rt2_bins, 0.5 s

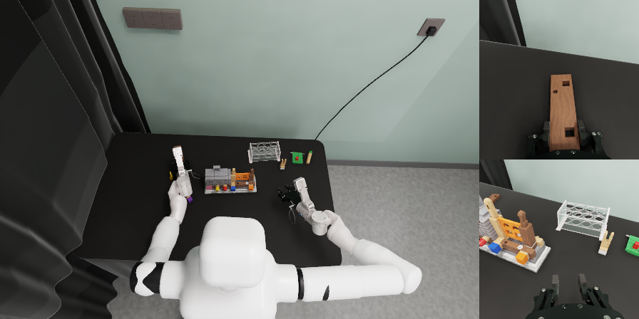R 451 -227 141, 79 45 -42, 50 -87 0, 29. L 648 297 17, 83 27 -50, 31 -95 0, 40. Camera -137 -11 1309, 53 0 -85, 3 -100 3

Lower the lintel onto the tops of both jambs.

0 150 160 169 118 81 171 148 122 113 180 118 122 111 255
